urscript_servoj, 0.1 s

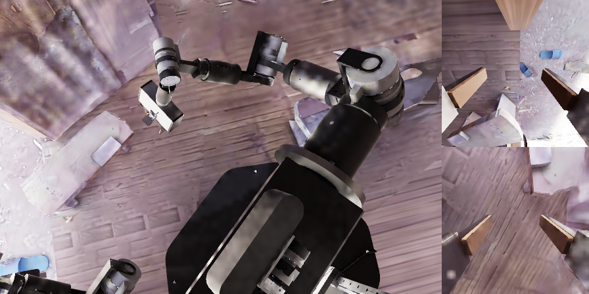R joints 146 -82 -128 -87 47 106 -33, 481 -145 232, 17 27 -95, 98 -17 13, 64. L joints -119 -110 81 -102 26 128 -124, 482 459 210, -2 -2 -100, 66 75 -3, 74. Camera 90 16 1359, 14 -20 -97, -80 -59 0
servoj([2.5430, -1.4367, -2.2306, -1.5100, 0.8241, 1.8563, -0.5755]) # right
rq_move(35) # right
servoj([-2.0767, -1.9131, 1.4120, -1.7806, 0.4558, 2.2322, -2.1559]) # left
rq_move(0) # left

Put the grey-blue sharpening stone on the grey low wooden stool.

servoj([2.6293, -1.5751, -2.2977, -1.3096, 0.7708, 1.8093, -0.6038]) # right
rq_move(15) # right
